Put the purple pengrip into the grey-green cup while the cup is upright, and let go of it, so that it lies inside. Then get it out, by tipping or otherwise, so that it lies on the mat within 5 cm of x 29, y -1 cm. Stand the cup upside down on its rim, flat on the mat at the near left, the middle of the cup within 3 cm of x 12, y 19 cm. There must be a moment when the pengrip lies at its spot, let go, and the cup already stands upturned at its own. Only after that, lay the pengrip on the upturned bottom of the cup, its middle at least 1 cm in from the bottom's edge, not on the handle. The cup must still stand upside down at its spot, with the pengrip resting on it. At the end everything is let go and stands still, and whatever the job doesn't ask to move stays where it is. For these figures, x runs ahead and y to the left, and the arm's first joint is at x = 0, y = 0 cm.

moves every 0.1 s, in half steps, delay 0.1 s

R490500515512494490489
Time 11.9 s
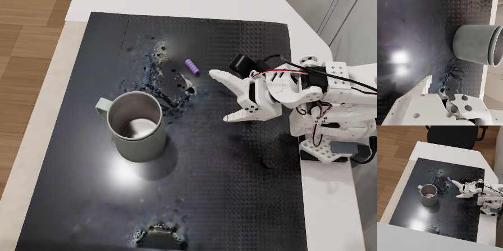C563 R511620317432573505573568490115

R477498529523488479489
R472502540525488471481
R473506544523488469487
R474506549521486469480
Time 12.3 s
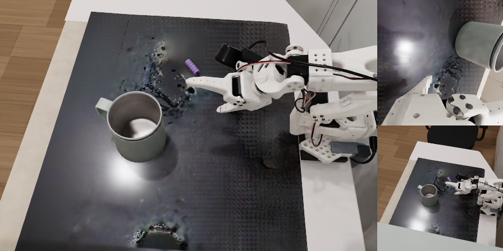C563 R507619322442581510582557507098

R476504551519484469486
R482506554515482468480
R486508554511482465486
R487506559509482467479
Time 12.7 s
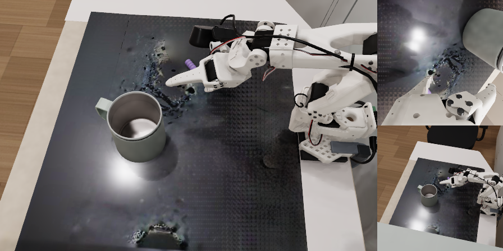C563 R502619331457589515589538527075

R487506559505480466486
R491508557503480470479
R496510552500482474486
R499508544499486480491
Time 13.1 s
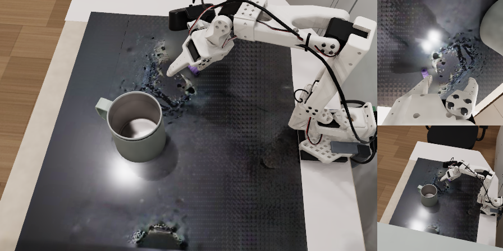C563 R499619341474596514588517544051

R500506536498490484486
R502506529496492487487
R502506525498494490491
R501506520497496491500
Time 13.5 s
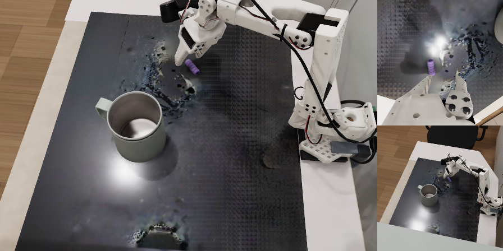C563 R499619347483598511586509551035

R501506520497496491500
R501506520497494491500
R503506521497494493500
R504506517499496494500
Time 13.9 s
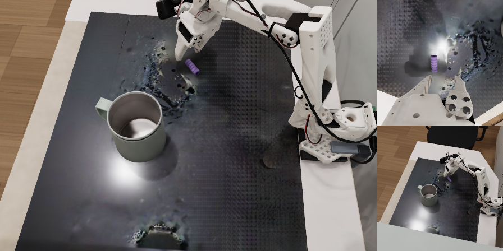C563 R498619350487599509583505555034

R502506510
R501506504
R503504505
R503502505
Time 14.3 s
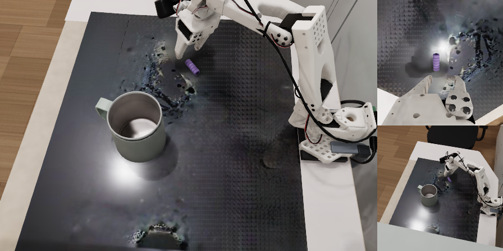C563 R498619352489599509583504556034

R503502505
R501502504
hold
hold
hold
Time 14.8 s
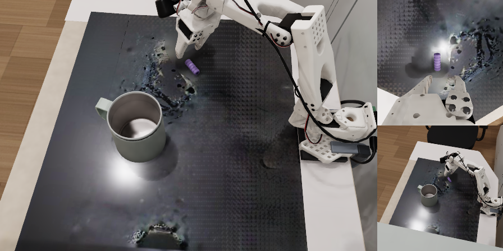C563 R499620352489599509583504556034

hold
R504530501495502493500
R504560501492502489500
R504562503493502491500
R502548502495502493500
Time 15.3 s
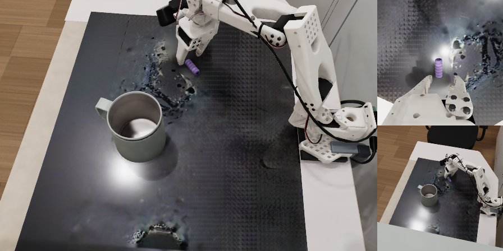C563 R499626352494600505583502556034

R500534502
R500530502
R497516504502500502495
R500508500502500502495
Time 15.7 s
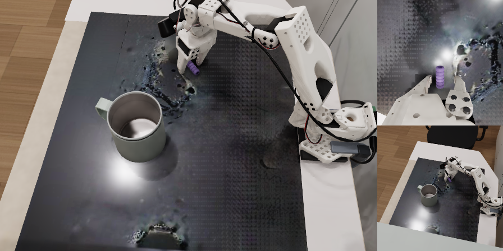C563 R500632352497600503583501555033

R498502502502500502492
R500502500500500500492
R500502500500500500492
R498502502500500500492
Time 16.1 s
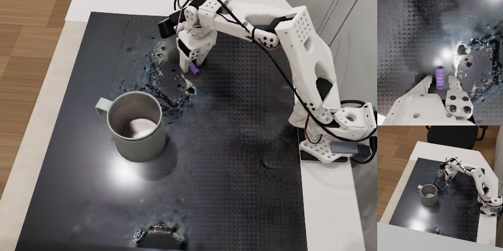C563 R499633353496600504583501555024

R500502500500500500492
R500502500500500500492
R500502498500500500492
R500502500500500500493
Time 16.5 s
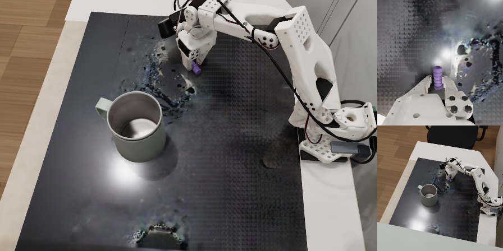C563 R499633353496600504583501555014

R498500502500500500494
R500500500500500500495
R500502498500500500495
R500500500500500500495
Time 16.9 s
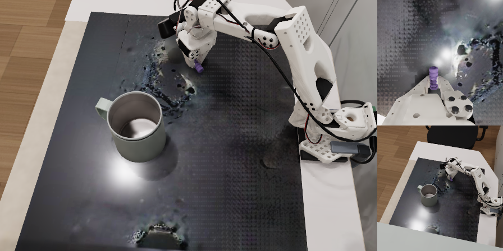C563 R499633353496600504583501555006

R500500500500500500495
R500500500500500500495
R500476500503500505506
R500450500505500507500
R498436500507500509500
R495428503508500511500
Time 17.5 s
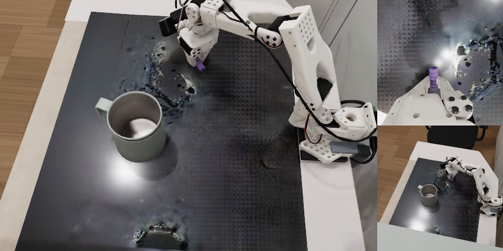C563 R500630352496600504583501555006

R495452503507500509500
R498476502503500505500
R500490500
R498490500
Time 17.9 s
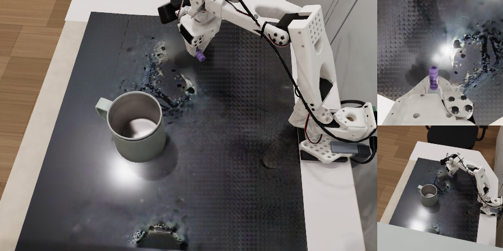C563 R500623352492599507583503555006

R500492500
R500492500
R498494500
R500496500
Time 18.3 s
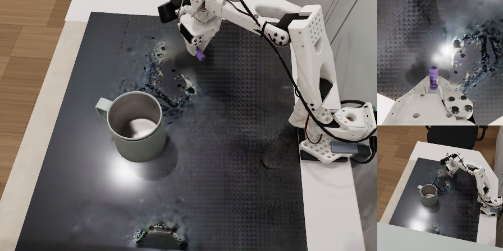C563 R500623352492599507583503555006

R500496502
hold
hold
hold
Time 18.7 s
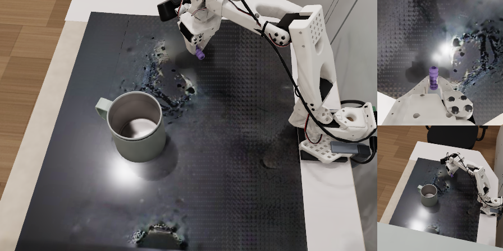C563 R499622352491599507583503555006

hold
R484484483505486505500
R468468469508472511500
R458458459512464514500
R455458453512462514500
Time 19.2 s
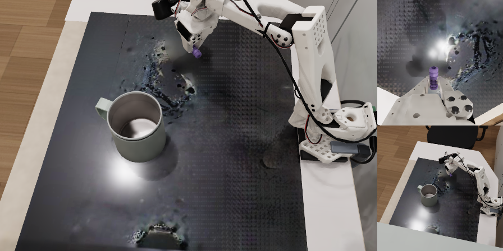C563 R497618350486599510578505563006

R459460451510464514500
R459460449510464516500
R462464446510462516500
R462468442510460514500
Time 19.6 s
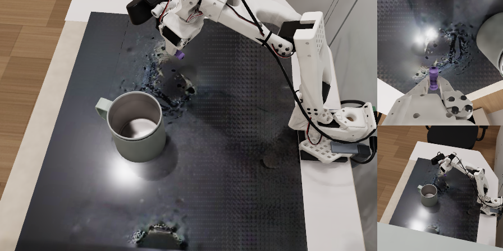C563 R489610342474596512560506580006

R465472440508460513500
R467478438508462511500
R472488435507462509500
R472494431507460509500
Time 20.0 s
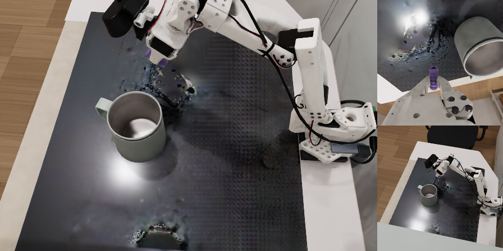C563 R482604331461591511538506592006

R475498436507462507500
R479500442505468507500
R481502453505474507500
R486502470503484505500
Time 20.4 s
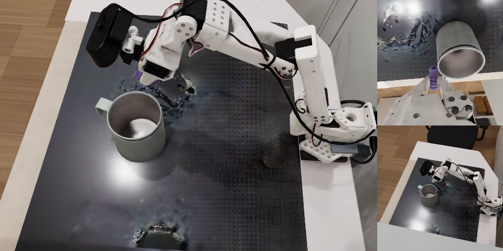C563 R479603320456590505517503599006

R490502474501486504500
R492502472501486504500
R490502470501486504500
R492502474502486502500
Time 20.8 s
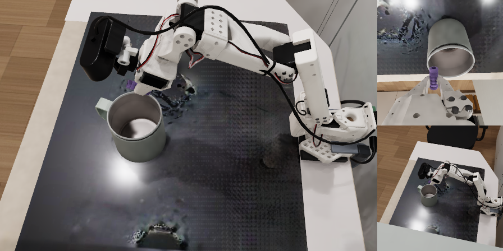C563 R477603316454588502509502600006

R493502477502488502500
R493504477502488502500
R495504479502488502500
R495504479502488502500
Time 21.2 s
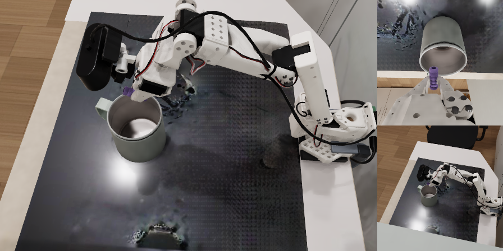C563 R477602313451587501503501600006

R496504485502492502500
R496504489
R497502493
R497502493
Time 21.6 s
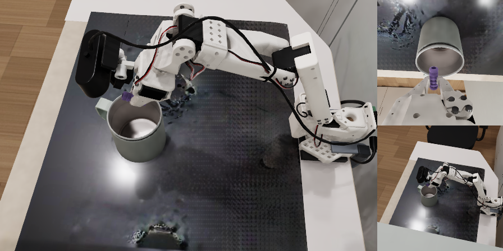C563 R476603312452588500500500600006

R495500493
R497502493
R497500493
R499502496
hold
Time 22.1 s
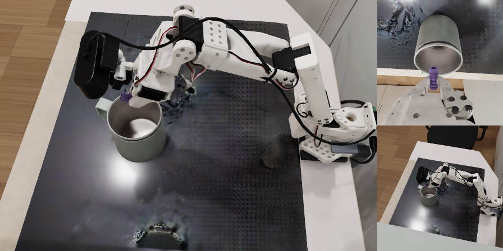C563 R476602311450587499499500600006

hold
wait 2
R496524499501500494500
R492546499500500490500
R492558499500500486500
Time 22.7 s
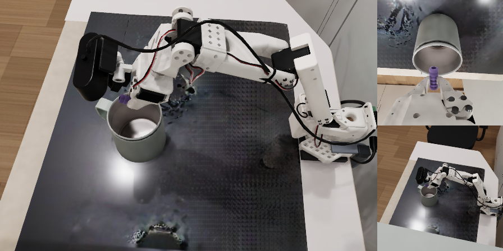C563 R475604311451587499498500600006

R494550499500500486500
R494540499500500490500
R496524499
R496518499501500496500
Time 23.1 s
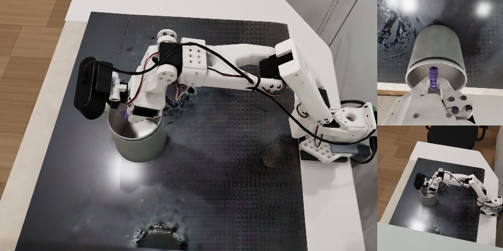C563 R474614310459591499498500600006

R496516499501500496500
R498520500501500494500
R500518498501500494500
R498516500
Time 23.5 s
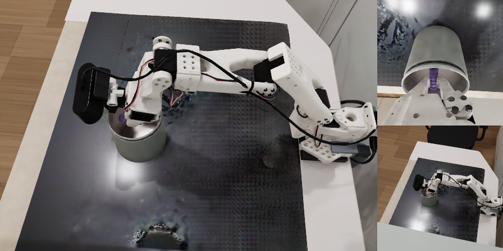C563 R473617310460592499498500600006

R500518500501500494500
R500518500
R500510500
R500504500500500498514
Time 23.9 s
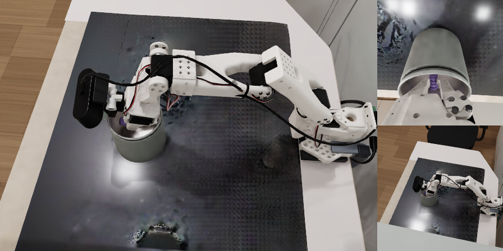C563 R472619310462592499498500600006

R500504500500500498511
R502504500500500498507
hold
hold
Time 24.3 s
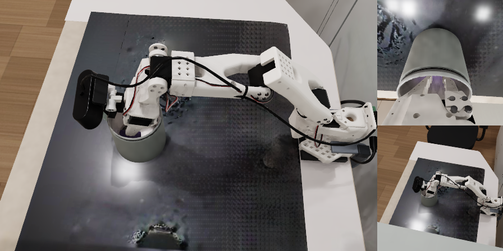C563 R472620310462593499498500600016

hold
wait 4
R506460501499500508500
R514422500499500518500
R515408508497510522507
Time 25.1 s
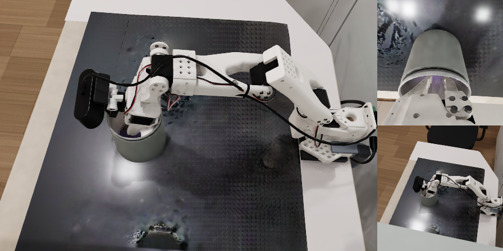C563 R473617310461592499498500600016

R514418516493520519507
R512458528489532506507
R507484535486538500500
R503496531492528497500
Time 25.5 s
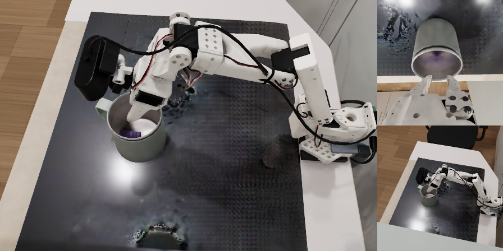C563 R476605312453588500509505599024

R502500527492524497500
R504502527490526497500
R506504529493526495500
R503504521494518497500
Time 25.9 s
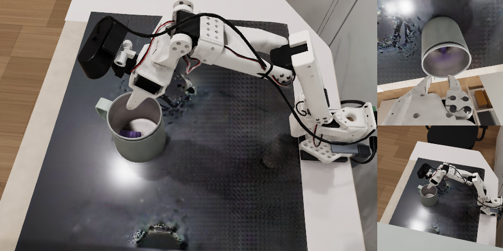C563 R476604316454589502525511596024

R503504519494516497505
R505504521494520497505
R505504523492522497500
R505504523492522497500
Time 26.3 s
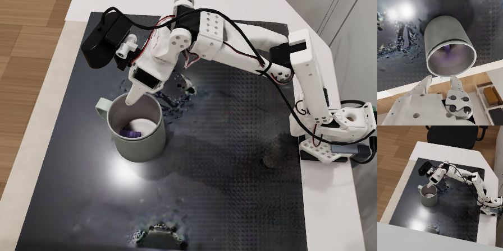C563 R476604318455589504535514593029

R505504521495518495500
R504502513480546499500
R501502508463580502500
R501500508459590504500
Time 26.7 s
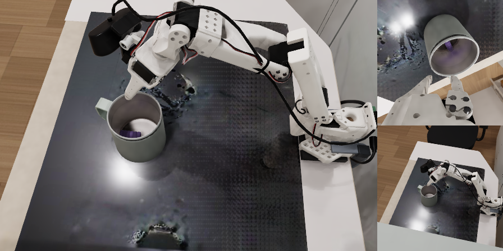C563 R477605320458591504559523577029

R501498508459588506500
R501496506460588508500
R499496504458588508500
R497494504458588508500
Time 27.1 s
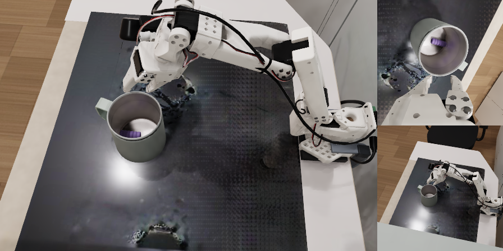C563 R478606321460591504591539516029

R497494506458588508500
R499498504459588506500
R500498502459588506500
R498496500459586506500
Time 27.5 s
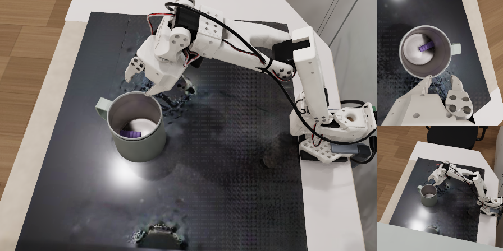C563 R478606322459591504575536445029

R498496500459586506500
R500500500459586502500
R502504498457586502500
R500504500457588502500
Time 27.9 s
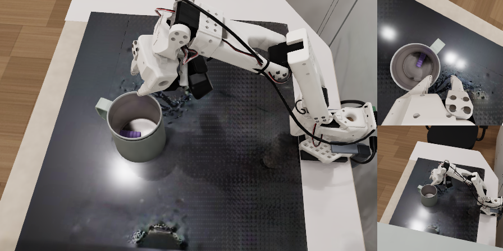C563 R477604322456590504522515404029

R500502500459586504500
R500504498476548500500
R500502500494512499500
hold
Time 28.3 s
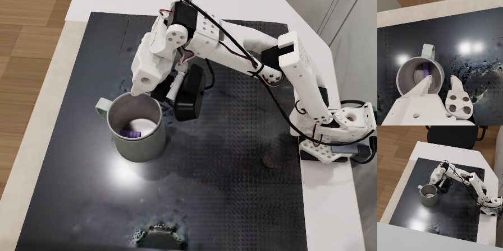C563 R477604322456590504477493403029

hold
R502502498
hold
hold
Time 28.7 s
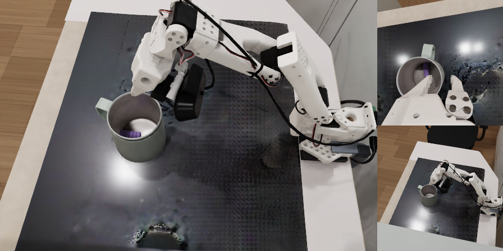C563 R477604322456590504477494403029

hold
hold
R502522500499500492500
R502542500498500486500
R502552500498498484500
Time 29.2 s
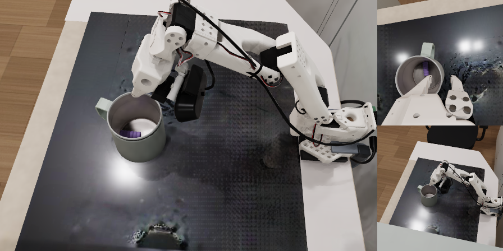C563 R478607322460592504477494403029

R500550500500498486500
R501534508500502490487
R502520514499506494487
R500508514500504498474
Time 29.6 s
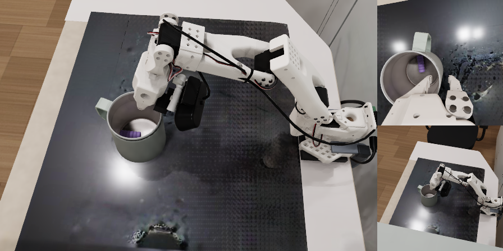C563 R479615322470595503477496403022

R499502508500502502481
R499500506500502502491
R497498504502500502494
R497498506502502502495
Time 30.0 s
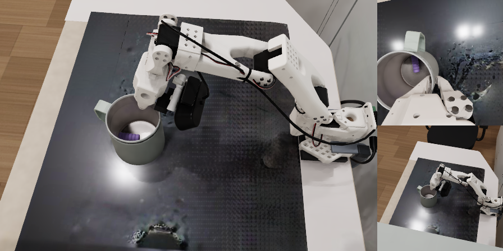C563 R479616323471596503475496403006

R497498506499502504494
R498478502501500508495
R496458501502500514495
R496446501503500519494
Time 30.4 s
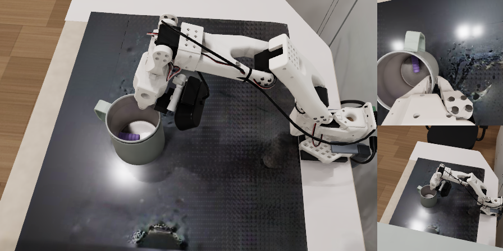C563 R479616323471596503475496403006

R496432501503500523494
R493442503503500523495
R491458503501502518494
R496474501502500512494
